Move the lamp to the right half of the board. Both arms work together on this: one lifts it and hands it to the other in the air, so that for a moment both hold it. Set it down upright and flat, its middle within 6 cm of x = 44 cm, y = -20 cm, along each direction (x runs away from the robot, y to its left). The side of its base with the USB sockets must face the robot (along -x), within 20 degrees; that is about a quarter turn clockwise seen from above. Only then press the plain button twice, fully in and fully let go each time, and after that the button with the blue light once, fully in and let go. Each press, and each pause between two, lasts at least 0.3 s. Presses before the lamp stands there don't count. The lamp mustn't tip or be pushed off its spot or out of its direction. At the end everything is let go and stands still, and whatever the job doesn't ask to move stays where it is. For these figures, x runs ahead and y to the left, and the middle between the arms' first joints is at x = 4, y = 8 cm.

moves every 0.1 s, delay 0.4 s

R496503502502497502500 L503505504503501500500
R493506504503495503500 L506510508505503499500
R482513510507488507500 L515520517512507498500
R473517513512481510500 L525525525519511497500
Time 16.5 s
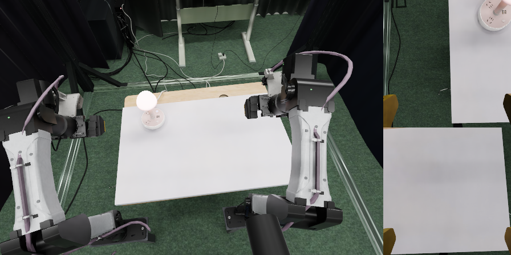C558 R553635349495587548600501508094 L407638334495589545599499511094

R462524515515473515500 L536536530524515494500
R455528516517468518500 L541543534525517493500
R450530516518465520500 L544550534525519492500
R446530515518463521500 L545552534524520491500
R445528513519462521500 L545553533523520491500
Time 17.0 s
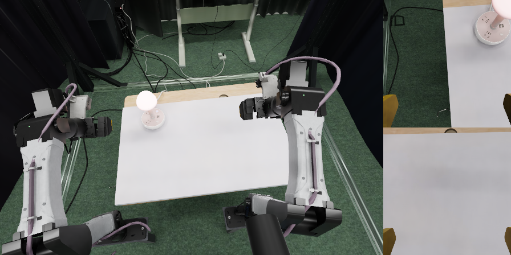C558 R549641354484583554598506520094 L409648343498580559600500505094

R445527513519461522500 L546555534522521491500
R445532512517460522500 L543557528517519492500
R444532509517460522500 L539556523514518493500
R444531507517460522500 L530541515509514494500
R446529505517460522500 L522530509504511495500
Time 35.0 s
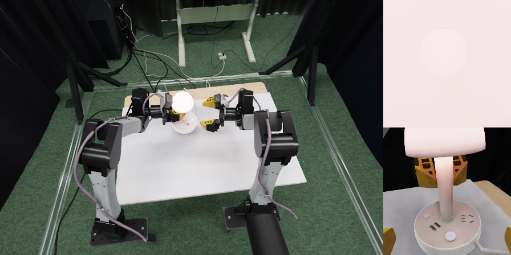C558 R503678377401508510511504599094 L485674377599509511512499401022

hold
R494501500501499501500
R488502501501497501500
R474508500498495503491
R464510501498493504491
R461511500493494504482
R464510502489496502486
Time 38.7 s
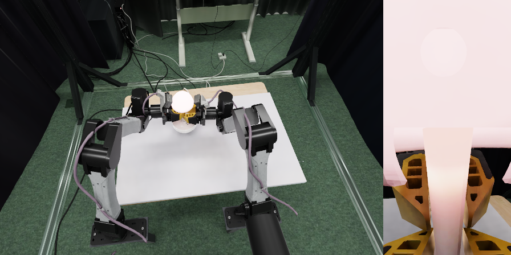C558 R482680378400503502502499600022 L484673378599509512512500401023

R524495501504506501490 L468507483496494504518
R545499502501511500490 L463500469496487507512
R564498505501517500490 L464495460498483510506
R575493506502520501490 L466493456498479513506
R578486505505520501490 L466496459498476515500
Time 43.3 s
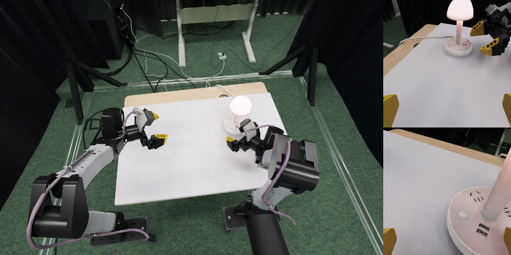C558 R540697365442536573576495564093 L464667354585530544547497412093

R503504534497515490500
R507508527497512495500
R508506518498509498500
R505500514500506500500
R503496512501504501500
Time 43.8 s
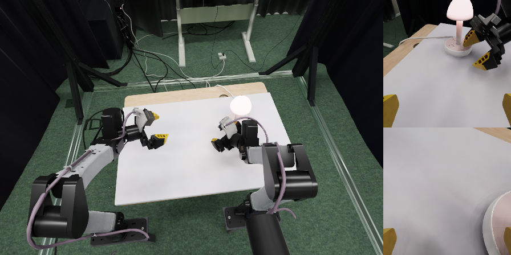C558 R525702367453558567577489563093 L464667354585530543546497411093

R502496511501503501500
R501496511501503501500
R501496511501503501500
R501497508
R501498504
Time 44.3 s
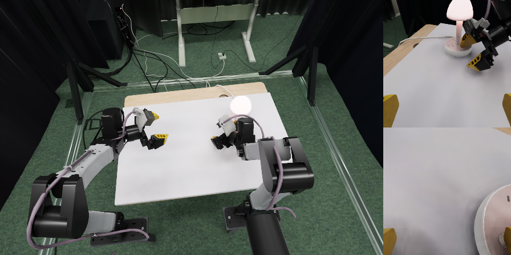C558 R527704370460562568580488559093 L464667354585530543546497411093

hold
hold
hold
hold
hold
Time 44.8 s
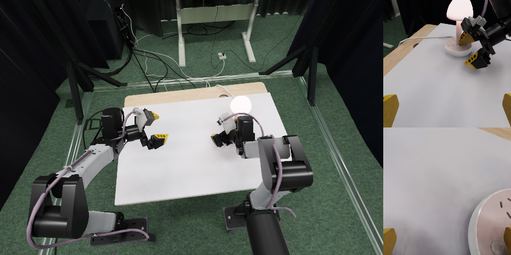C558 R527704372461561569582488556093 L464667354585530543546497411093

R500505496497499500500
R500509493495499500500
R502526480487501500500
R503539469481502501500
R503533473484502501500
R503530475486502501500
R502529475486502501500
R502530475486502501500
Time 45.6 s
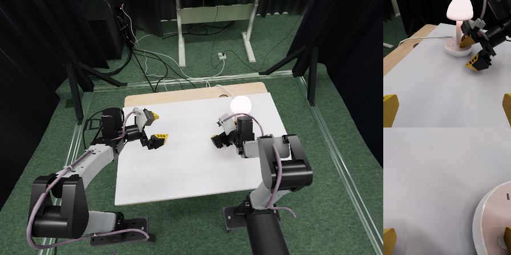C558 R527706371462564566582490557093 L464667354585530543546497411093

R503529475486502501500
R502529475486502501500
R503530475486502501500
R503529475486502501500
R501512489494501500500
R499495502502499500500
R499491506505499500500
R499487509508499501500
R499489507506499500500
R500496501
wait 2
R500505494497499500500
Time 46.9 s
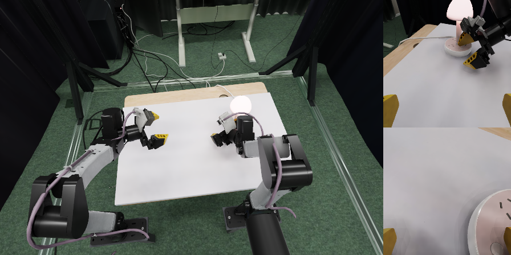C558 R527703373461561569582488556093 L464667354585530543546497411093

R500511489493499500500
R502526477486501500500
R503538468482502501500
R503533473485502501500
R503531474486502501500
R502530475487502501500
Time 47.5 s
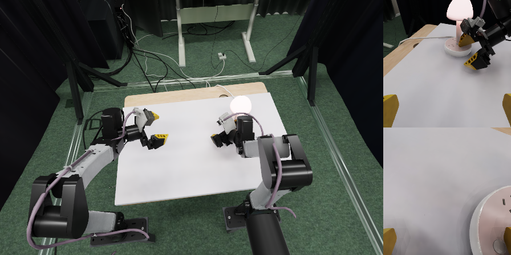C558 R527705371462564567582490557093 L464667354585530543546497411093

R502530475487502501500
R503530475487502501500
R503530474486502501500
R502530474486502501500
R502530475487502501500
R501513488495501500500
R500496501502499500500
R499492505505499500500
R499487509508499501500
R505486499507502502500
R512490485504504504500
R530490473502511507500
R547489468501517511500
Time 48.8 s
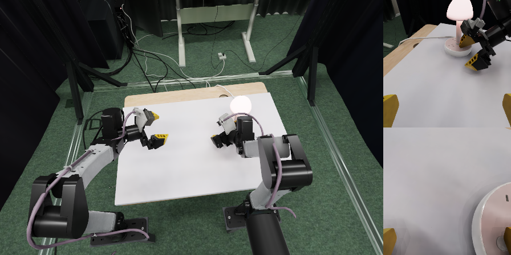C558 R527705372461563568582489556093 L464667354585530543546497411093

R561491480499521513500
R565496493497522515500
R562503510494522515500
R557504524494521515500
R543505537494517513500
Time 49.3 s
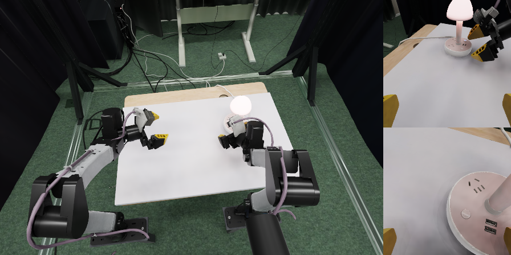C558 R539699367469556577590491543093 L464667354585530543546497411093

R532509539494514510500
R516510528495509507500
R508509517496507504500
R503506506497504503500
R501505502498503502500
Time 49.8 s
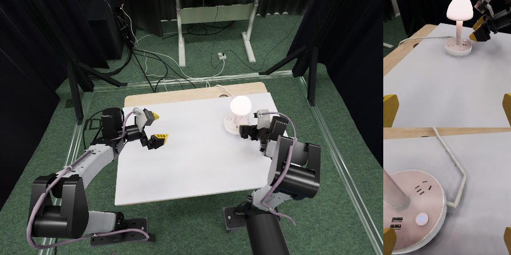C558 R563700376484557580599507515093 L464667354585530543546497411093

R500504499
R500504499
R500503499
R499503499
R499502499
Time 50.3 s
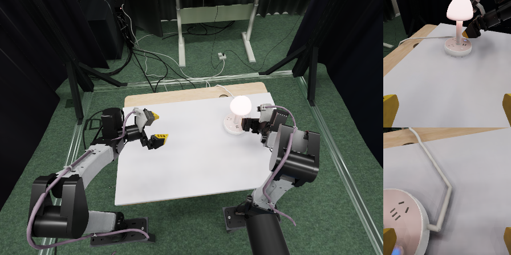C558 R566702383487559580599512507093 L464667354585530543546497411093

R499502499
R500502499
R500502499
hold
hold
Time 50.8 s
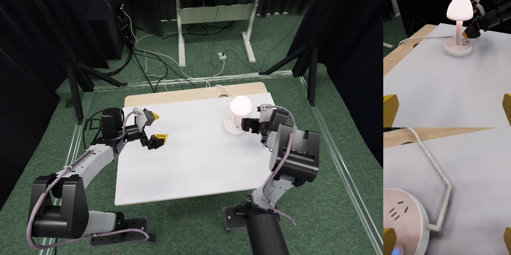C558 R566702383487559579599513507093 L464667354585530543546497411093

hold
R497509492495499501500
R495517486490499503500
R497530477486500501500
R500539472484501498500
R501534475487501497500
R501532477488501497500
R501532477488501497500
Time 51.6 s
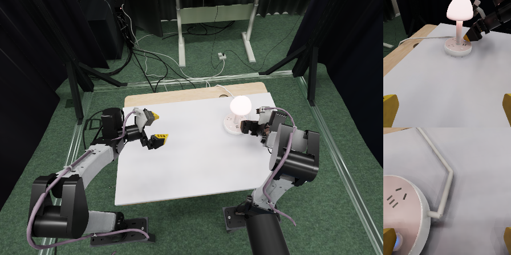C558 R565706380486565575599516505093 L464667354585530543546497411093

R501532477488501497500
R501532477488501497500
R501532477488501497500
R501532477488501497500
R501532477488501497500
R500514489495500498500
R499497501502499500500
R501491506505499499500
R503486511509499497500
R504485502507499497500
R503490490503499498500
R504482471
R505471458
R507458455504499498500
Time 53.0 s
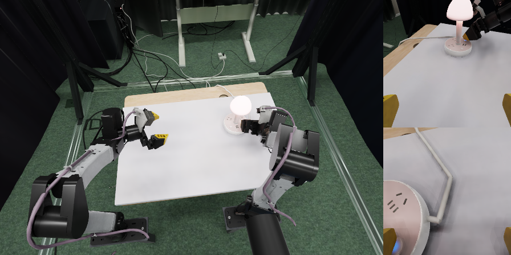C558 R566704382487562577599514506093 L464667354585530543546497411093

R506453458505497498500
R503462468505496498500
R500472478505495498500
R497487488503495499500
R497493493503496499500
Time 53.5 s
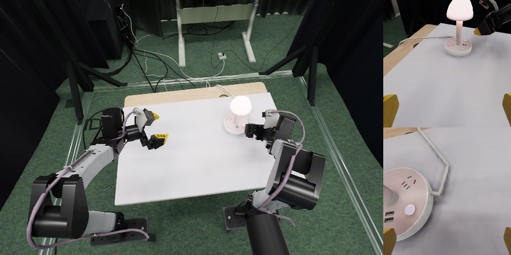C558 R568695369488564576599515503093 L464667354585530543546497411093

R498495496503497499500
R498496496502498499500
R499497496502498499500
R499497496502498499500
R499499496
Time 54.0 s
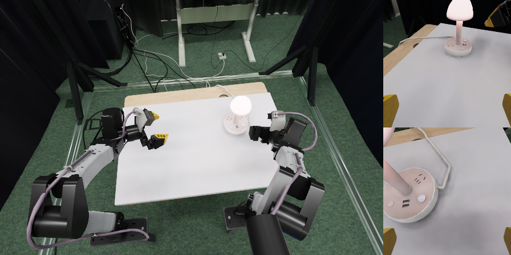C558 R569687362487562578599514505093 L464667354585530543546497411093

R498501497
R498502498
hold
hold
hold
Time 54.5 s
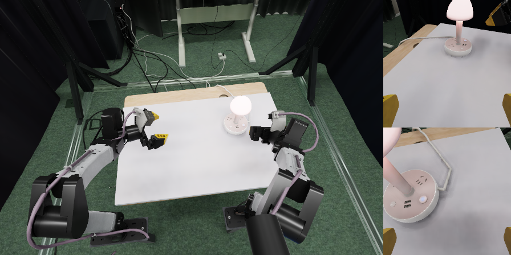C558 R569686362487560579599513507093 L464667354585530543546497411093

hold
hold
hold
hold
hold
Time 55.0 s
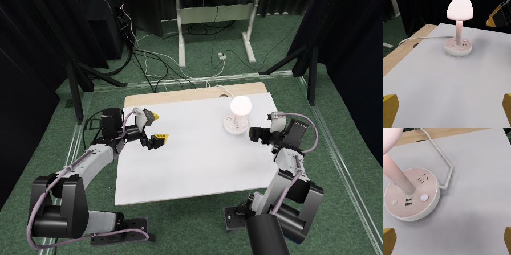C558 R569687361486560579599513507093 L464667354585530543546497411093

hold
hold
hold
hold
hold
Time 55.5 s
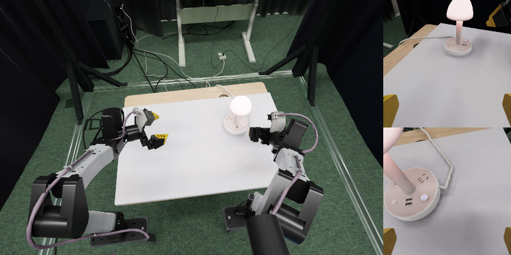C558 R569687361486560579599513507093 L464667354585530543546497411093

hold
hold
hold
hold
hold
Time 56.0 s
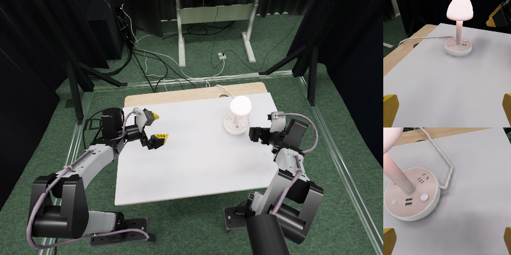C558 R569687361486560579599513507093 L464667354585530543546497411093

done
